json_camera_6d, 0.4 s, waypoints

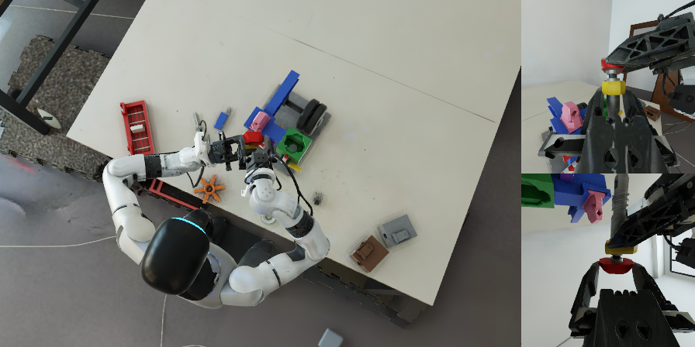R -17 -83 1144, -14 -82 55, -97 0 -25, 54. L -24 -72 1182, 93 -22 -29, 11 93 -34, 29. Camera 1398, 0 -23 -97
{"right": {"position": [-0.017, -0.083, 1.144], "rotation": [-0.205, 0.567, 0.798, -0.969, 0.000, -0.249], "gripper": 0.054}, "left": {"position": [-0.024, -0.072, 1.182], "rotation": [-0.342, -0.281, -0.896, 0.114, 0.934, -0.337], "gripper": 0.029}}

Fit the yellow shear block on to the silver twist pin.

{"right": {"position": [-0.021, -0.078, 1.159], "rotation": [-0.185, 0.592, 0.785, -0.971, 0.012, -0.239], "gripper": 0.014}, "left": {"position": [-0.026, -0.075, 1.171], "rotation": [-0.379, -0.262, -0.888, 0.114, 0.939, -0.325], "gripper": 0.000}}
